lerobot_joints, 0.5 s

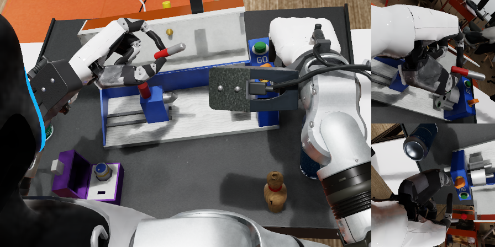R joints -15 -53 -1 -22 -30 18 40, 355 -183 189, 28 29 -92, 95 6 31, 20, tips 11 87 182, 0 122 181, -11 83 117, -28 85 117, -46 87 119. L joints -24 11 -7 -13 21 16 -27, 365 -28 213, 18 -91 -38, -95 -6 -32, 10, tips 6 -89 181, -4 -117 177, -16 -83 118, -33 -83 117, -51 -87 118. Camera -117 -199 740, 55 19 -81, 11 -98 -16
{"right_j1.pos": -14.9, "right_j2.pos": -53.0, "right_j3.pos": -1.3, "right_j4.pos": -22.5, "right_j5.pos": -30.5, "right_j6.pos": 17.7, "right_j7.pos": 40.4, "right_grip.pos": 21, "right_thumb_x.pos": 10.5, "right_thumb_y.pos": 86.8, "right_thumb_z.pos": 181.7, "right_index_x.pos": -0.2, "right_index_y.pos": 121.7, "right_index_z.pos": 181.4, "right_middle_x.pos": -10.7, "right_middle_y.pos": 82.5, "right_middle_z.pos": 116.6, "right_ring_x.pos": -28.0, "right_ring_y.pos": 84.6, "right_ring_z.pos": 116.9, "right_little_x.pos": -46.0, "right_little_y.pos": 87.2, "right_little_z.pos": 119.1, "left_j1.pos": -23.9, "left_j2.pos": 11.0, "left_j3.pos": -7.0, "left_j4.pos": -12.6, "left_j5.pos": 21.1, "left_j6.pos": 16.0, "left_j7.pos": -27.3, "left_grip.pos": 10, "left_thumb_x.pos": 6.1, "left_thumb_y.pos": -89.1, "left_thumb_z.pos": 180.5, "left_index_x.pos": -4.0, "left_index_y.pos": -117.1, "left_index_z.pos": 177.1, "left_middle_x.pos": -15.6, "left_middle_y.pos": -83.4, "left_middle_z.pos": 117.7, "left_ring_x.pos": -33.0, "left_ring_y.pos": -83.3, "left_ring_z.pos": 116.9, "left_little_x.pos": -50.8, "left_little_y.pos": -87.1, "left_little_z.pos": 117.9}

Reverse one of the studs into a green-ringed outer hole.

{"right_j1.pos": -16.8, "right_j2.pos": -54.1, "right_j3.pos": 4.6, "right_j4.pos": -19.9, "right_j5.pos": -40.7, "right_j6.pos": 22.7, "right_j7.pos": 39.2, "right_grip.pos": 27, "right_thumb_x.pos": 10.5, "right_thumb_y.pos": 87.4, "right_thumb_z.pos": 181.5, "right_index_x.pos": -0.2, "right_index_y.pos": 121.0, "right_index_z.pos": 181.2, "right_middle_x.pos": -10.7, "right_middle_y.pos": 82.6, "right_middle_z.pos": 116.5, "right_ring_x.pos": -28.0, "right_ring_y.pos": 84.6, "right_ring_z.pos": 116.9, "right_little_x.pos": -46.0, "right_little_y.pos": 87.2, "right_little_z.pos": 119.1, "left_j1.pos": -29.3, "left_j2.pos": 7.1, "left_j3.pos": -19.1, "left_j4.pos": -7.1, "left_j5.pos": 38.6, "left_j6.pos": 29.8, "left_j7.pos": -20.9, "left_grip.pos": 0, "left_thumb_x.pos": 6.1, "left_thumb_y.pos": -88.6, "left_thumb_z.pos": 180.8, "left_index_x.pos": -4.1, "left_index_y.pos": -117.4, "left_index_z.pos": 177.2, "left_middle_x.pos": -15.6, "left_middle_y.pos": -83.4, "left_middle_z.pos": 117.7, "left_ring_x.pos": -33.0, "left_ring_y.pos": -83.3, "left_ring_z.pos": 116.8, "left_little_x.pos": -50.8, "left_little_y.pos": -87.1, "left_little_z.pos": 117.9}
